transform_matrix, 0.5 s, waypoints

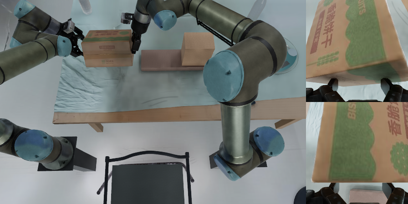R 491 83 163, -15 32 -94, 99 4 -14, 78. L 490 318 156, 4 -53 -85, -100 2 -6, 78. Camera -157 -16 993, 39 1 -92, -1 -100 -1
right matrix: 0.011 0.989 -0.146 0.491 0.946 0.036 0.322 0.083 0.324 -0.142 -0.935 0.163; gripper: 0.078
left matrix: -0.047 -0.998 0.042 0.490 -0.849 0.018 -0.528 0.318 0.526 -0.060 -0.848 0.156; gripper: 0.078

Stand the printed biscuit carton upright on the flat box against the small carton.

right matrix: 0.023 0.979 -0.203 0.491 0.943 0.046 0.330 0.079 0.332 -0.199 -0.922 0.169
left matrix: -0.025 -1.000 -0.009 0.492 -0.844 0.026 -0.535 0.308 0.535 -0.006 -0.845 0.164
